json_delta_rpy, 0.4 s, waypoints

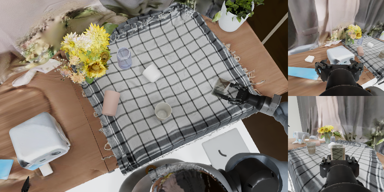R 329 -425 79, 75 64 -17, 65 -76 1, 56. L 295 456 261, 75 -31 -58, -37 -93 3, 103. Camera 113 48 1184, 28 -12 -95, -40 -92 0

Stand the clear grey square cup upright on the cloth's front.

{"right": {"position": {"x": 3.9, "y": 4.0, "z": -26.3}, "rotation": {"roll": 2.6, "pitch": -2.4, "yaw": -0.6}, "grip": 0.15}, "left": {"position": {"x": 0.0, "y": -0.1, "z": 0.0}, "rotation": {"roll": 0.1, "pitch": 0.0, "yaw": 0.1}, "grip": 0.99}}
